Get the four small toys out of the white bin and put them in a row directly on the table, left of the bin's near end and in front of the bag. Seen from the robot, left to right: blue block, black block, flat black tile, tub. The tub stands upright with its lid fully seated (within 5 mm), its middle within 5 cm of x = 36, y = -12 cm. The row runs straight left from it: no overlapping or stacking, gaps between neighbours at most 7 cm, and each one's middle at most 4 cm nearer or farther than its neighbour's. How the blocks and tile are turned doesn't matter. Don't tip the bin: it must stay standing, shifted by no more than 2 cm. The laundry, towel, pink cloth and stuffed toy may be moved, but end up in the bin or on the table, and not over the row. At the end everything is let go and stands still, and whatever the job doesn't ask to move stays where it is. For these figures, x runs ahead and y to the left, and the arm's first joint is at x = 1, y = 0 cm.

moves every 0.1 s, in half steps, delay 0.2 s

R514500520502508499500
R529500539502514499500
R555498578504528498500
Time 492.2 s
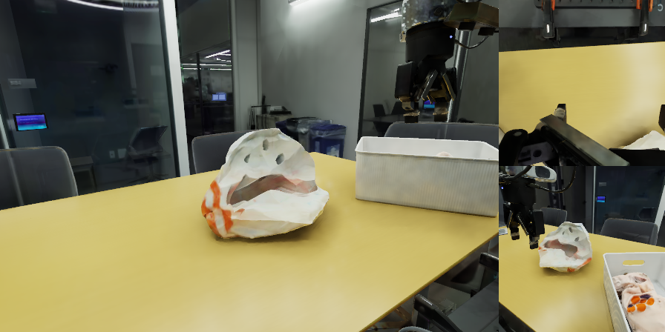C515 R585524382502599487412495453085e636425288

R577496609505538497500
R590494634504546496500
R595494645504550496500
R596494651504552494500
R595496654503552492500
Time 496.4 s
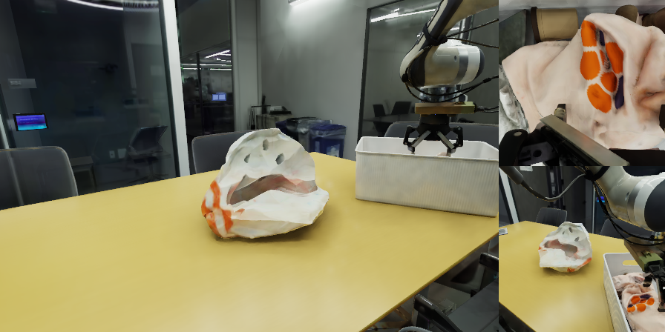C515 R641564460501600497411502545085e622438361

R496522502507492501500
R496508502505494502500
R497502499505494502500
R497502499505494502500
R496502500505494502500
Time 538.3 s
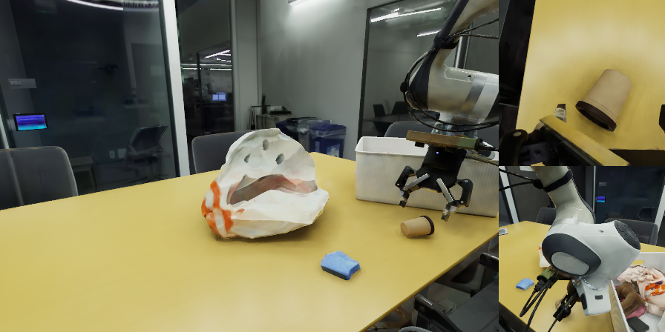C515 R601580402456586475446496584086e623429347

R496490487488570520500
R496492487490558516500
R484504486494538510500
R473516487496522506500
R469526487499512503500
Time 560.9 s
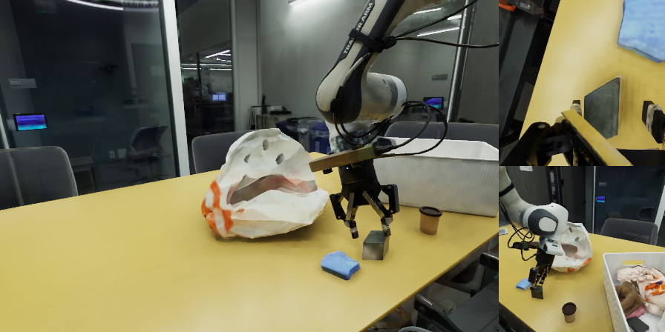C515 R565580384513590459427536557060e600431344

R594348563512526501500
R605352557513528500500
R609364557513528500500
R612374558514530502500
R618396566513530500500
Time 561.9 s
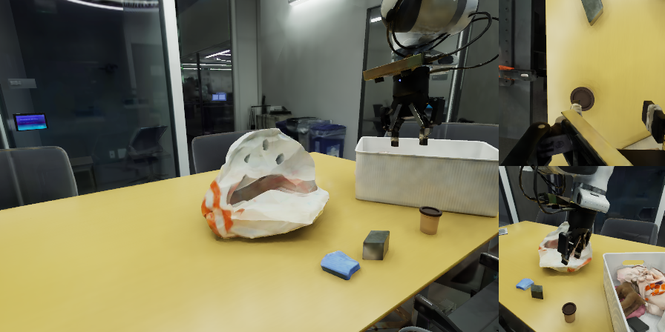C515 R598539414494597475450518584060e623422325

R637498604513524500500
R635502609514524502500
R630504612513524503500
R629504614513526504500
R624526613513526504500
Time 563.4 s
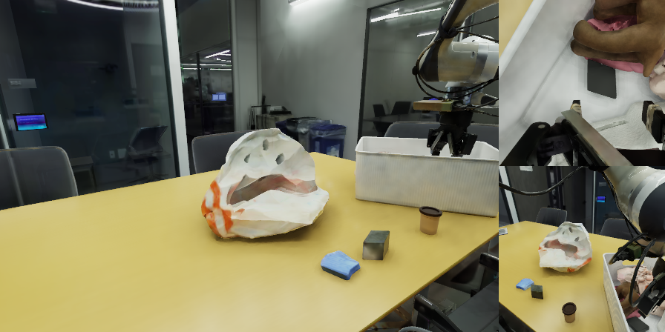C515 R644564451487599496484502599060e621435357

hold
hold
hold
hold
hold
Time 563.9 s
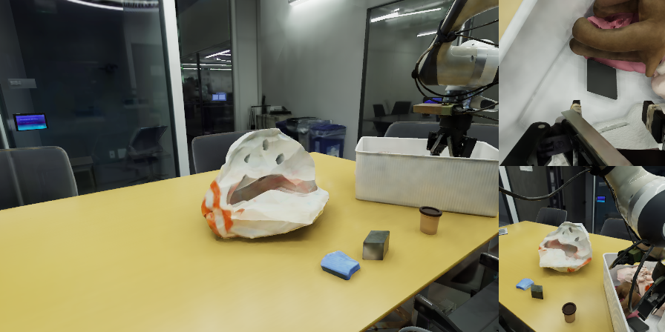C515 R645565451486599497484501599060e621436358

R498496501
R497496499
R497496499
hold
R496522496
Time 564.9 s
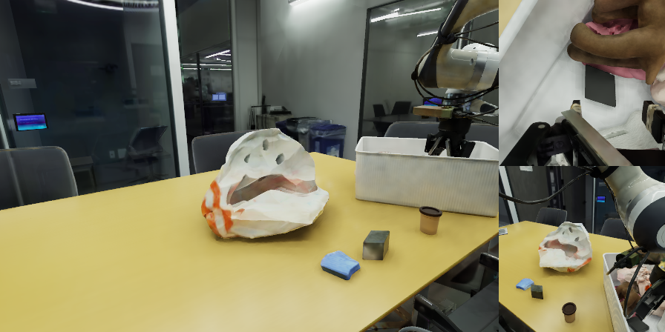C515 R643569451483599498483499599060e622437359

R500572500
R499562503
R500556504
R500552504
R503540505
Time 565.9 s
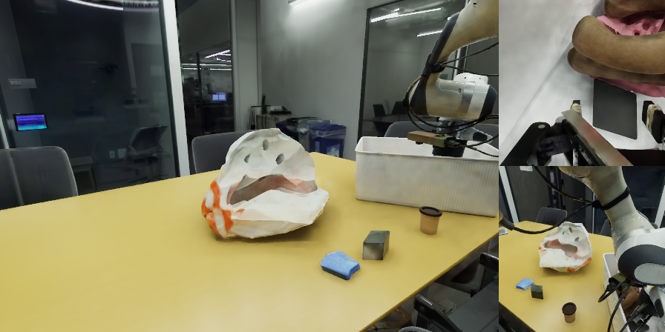C515 R641586449484599497483500599060e621444368

R503506505
R501504502
hold
hold
hold
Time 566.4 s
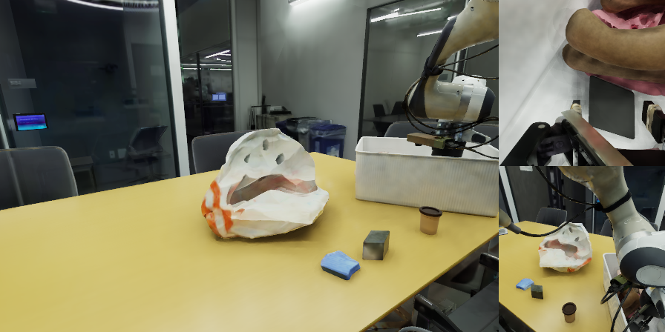C515 R641587450484599497483500599060e621445369

hold
R499498498500498500460
R499498498500498500460
R499496498500500500460
R499496498500500500460
R499496498500500500460
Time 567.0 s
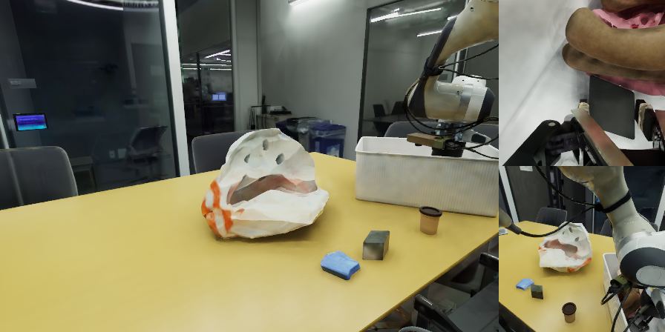C515 R641587450484599497482500598046e621445369

R499496498500500500460
R499496498500500500460
hold
hold
hold
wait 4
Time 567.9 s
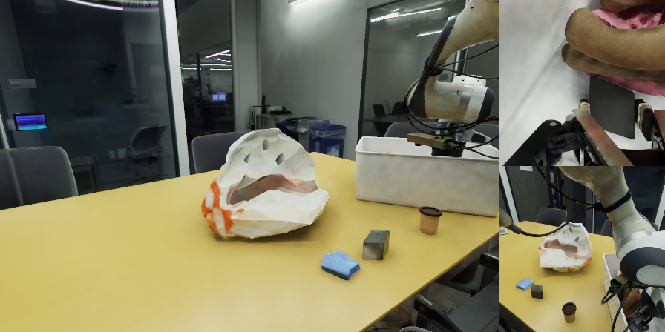C515 R641587451484599497482500598045e621445369

R500500496
R500502496
R500502496
R504476496
R507452496
R514410497
R519378493
R521348492
R522330491
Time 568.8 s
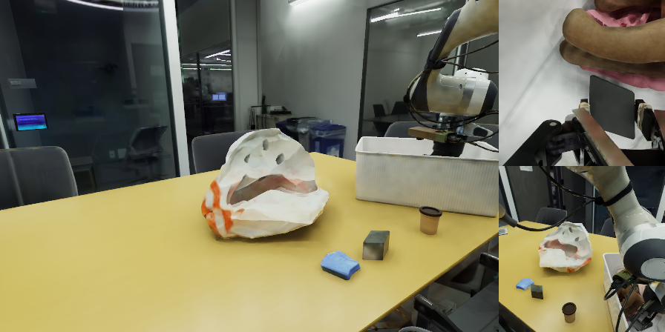C515 R643581452484599498481499598045e622442366

R516322487
R512322483
R478348455496502497490
R445376427496500496490
R410424397494498496490
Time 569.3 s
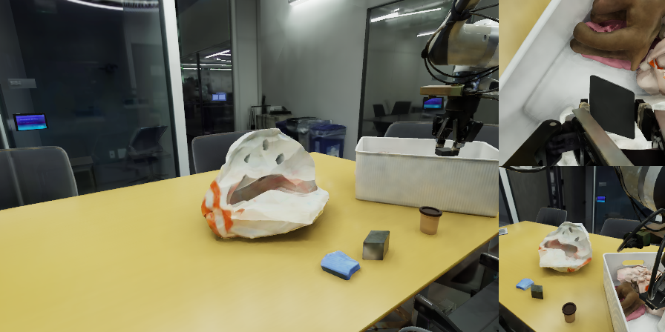C515 R646550451483599499481498598045e625431350

R385462374495496498490
R376488361495496498490
R376496359497496499490
R378500364501496497490
R380502368505496497490
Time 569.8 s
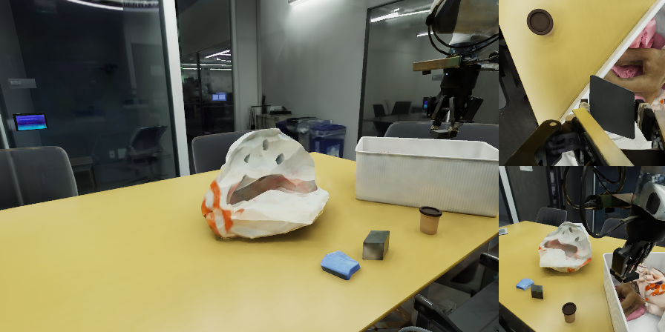C515 R629537434484599495477501597045e627423329

R386524376505496497490
R391546380505496497490
R409584398505496497490
R423612413504496496490
R439638432
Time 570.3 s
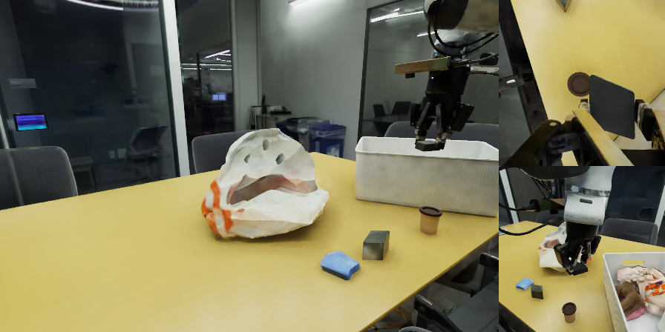C515 R605541410483598494472501596045e630421311

R446652446504498498490
R453652461
R461650471499498498490
R472628485
R482610496500496496490
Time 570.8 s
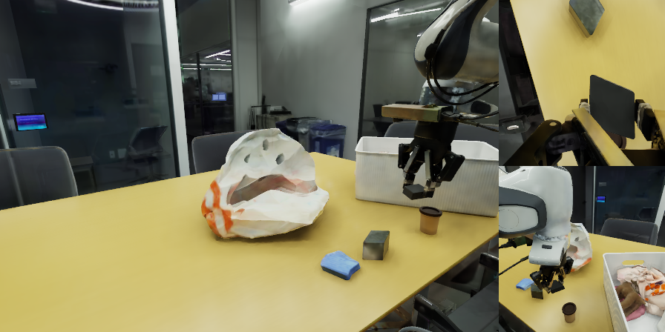C515 R593565396483599496469499595045e626421316

R490590507500496496490
R493576513
R495564521
R494560523
R496544524
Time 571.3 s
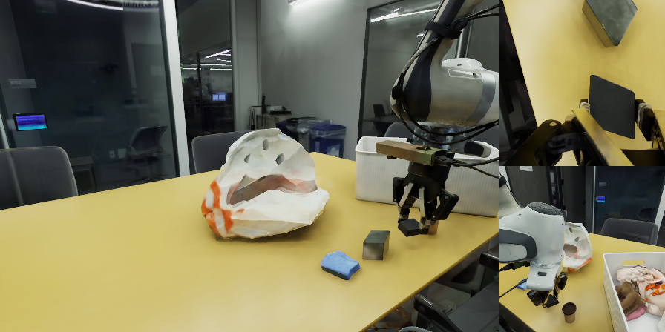C515 R591582391484599494468500595045e615424332

R497532521
R498520523
R498512523
R497508521
R499508521
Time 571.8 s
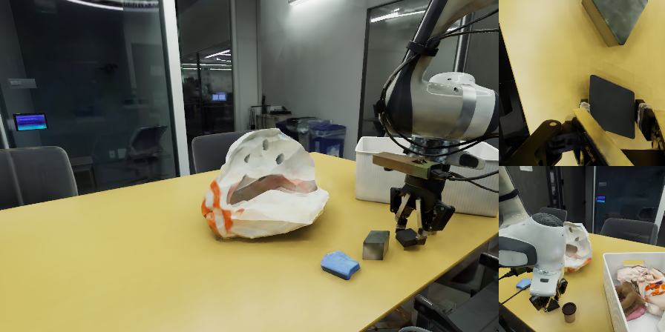C515 R590588391485599493467501594045e609427339

R499508516
R501508511
R501506506
hold
hold
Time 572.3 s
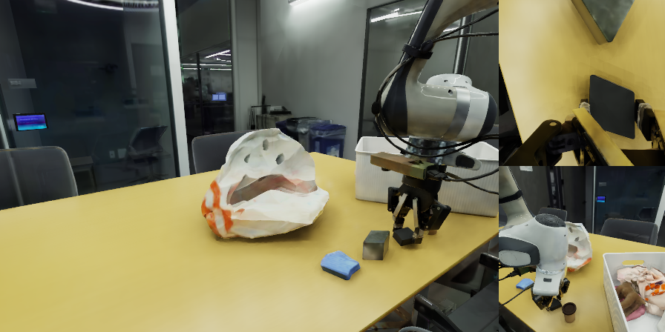C515 R590589394485599495467500594045e608427340

hold
hold
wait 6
R501498497500500500526
R501498497500500500526
R501496497500500500526
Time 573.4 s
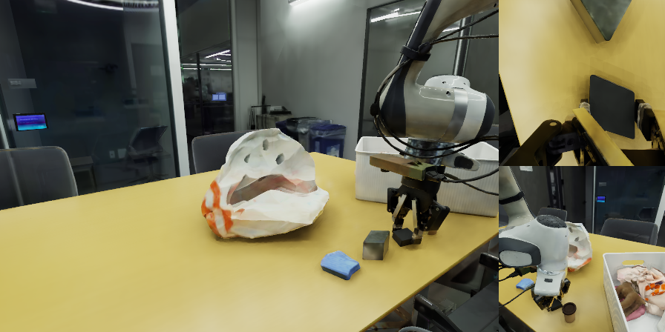C515 R590589394485599494467500594045e608428341

R501496497500500500518
R501474497500500500509
R501452497
R501410493
R497374486
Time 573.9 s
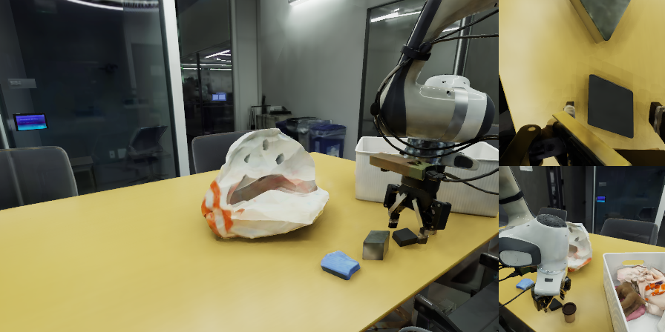C515 R590588395486599495467500594071e609427339

R495346471498498501500
R495330460501492497500
R503330452502490495500
R508336449503488492500
R512358452502490490500
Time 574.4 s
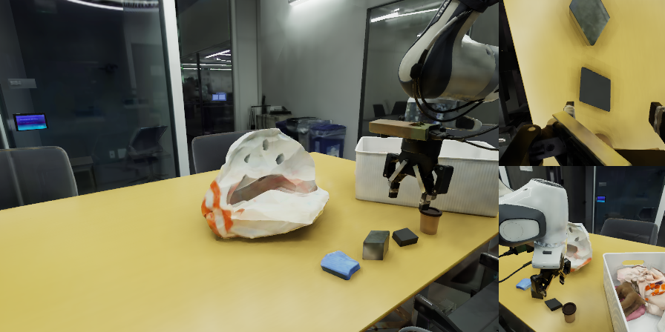C515 R589567396487599496462499593071e624422320

R514380457502490490500
R516412465501494488500
R518436473499496489500
R516464483499500489500
R514482488497502490500
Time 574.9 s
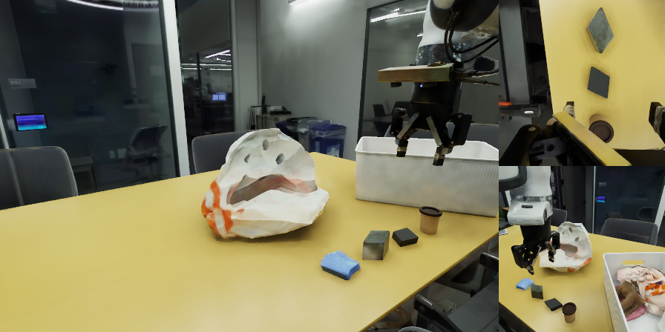C515 R589543390489599498454497589071e638424295

R514494493496502491500
R514498493496502491500
R515500495496502491500
R515500495496502491500
R512498496496502493500
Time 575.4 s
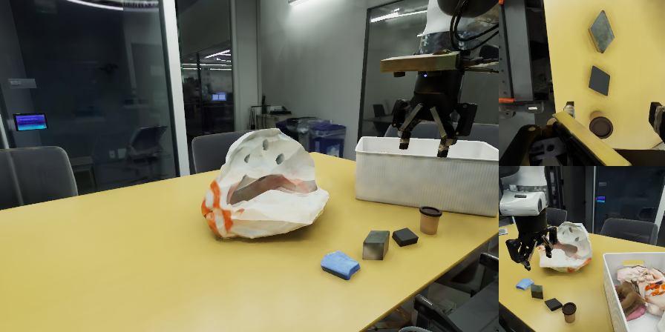C515 R589540389490600499454497588071e640425290

R506496499
R501496502
R499496503
hold
hold
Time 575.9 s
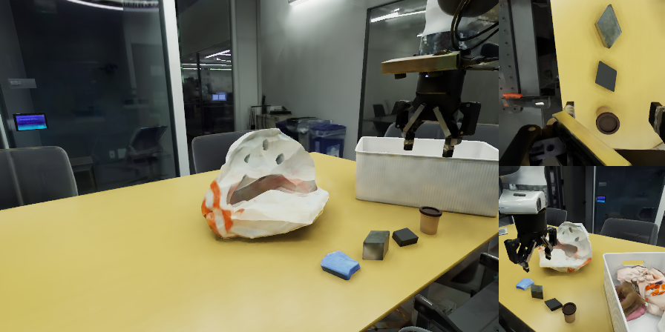C515 R591539388494600497454500589071e640425290

hold
hold
hold
hold
hold
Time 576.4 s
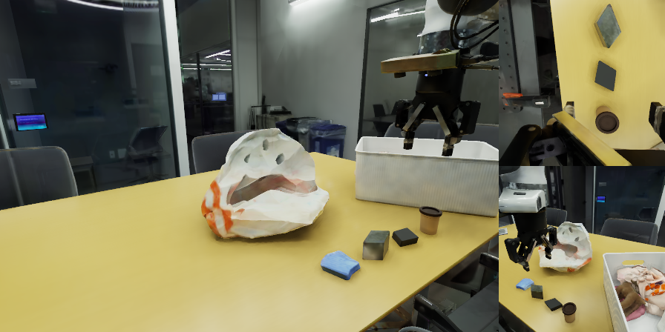C515 R591539388494600497454500589071e640425290

hold
hold
hold
hold
hold
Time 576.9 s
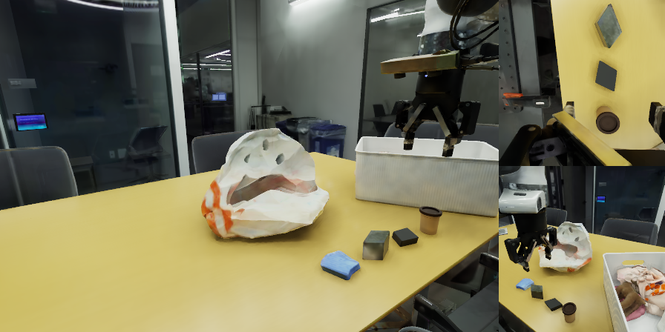C515 R591539388494600497454500589071e639425291

hold
hold
hold
hold
hold
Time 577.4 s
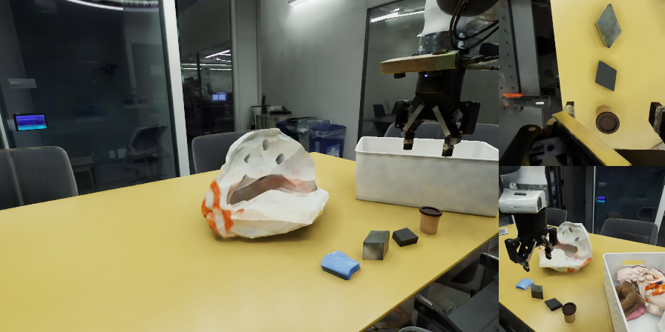C515 R591539388494600497454500589071e639425291

done
